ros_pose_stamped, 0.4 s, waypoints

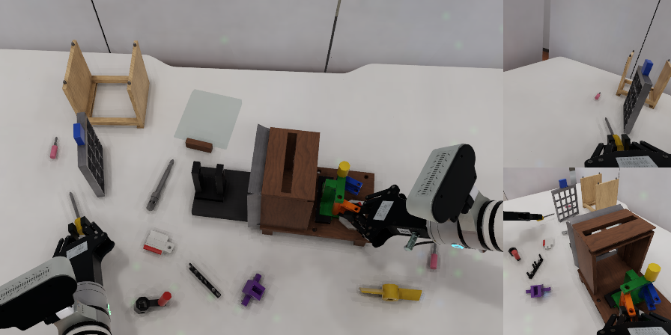R 392 -85 64, 34 62 -71, 87 -49 0, 9. L 362 313 41, 83 33 -45, 45 -87 21, 14. Camera 94 51 776, 46 2 -89, 4 -100 0
right_pose: {position: {x: 0.3918, y: -0.0852, z: 0.0636}, orientation: {x: -0.796, y: -0.469, z: -0.329, w: 0.193}}
right_gripper: {position: 0.0087}
left_pose: {position: {x: 0.3618, y: 0.3127, z: 0.0409}, orientation: {x: -0.814, y: -0.255, z: -0.521, w: 0.037}}
left_gripper: {position: 0.0144}

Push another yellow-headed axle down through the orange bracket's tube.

right_pose: {position: {x: 0.3917, y: -0.0852, z: 0.0634}, orientation: {x: -0.796, y: -0.470, z: -0.329, w: 0.193}}
right_gripper: {position: 0.0000}
left_pose: {position: {x: 0.3160, y: 0.2904, z: 0.0657}, orientation: {x: -0.842, y: -0.296, z: -0.424, w: -0.155}}
left_gripper: {position: 0.0000}
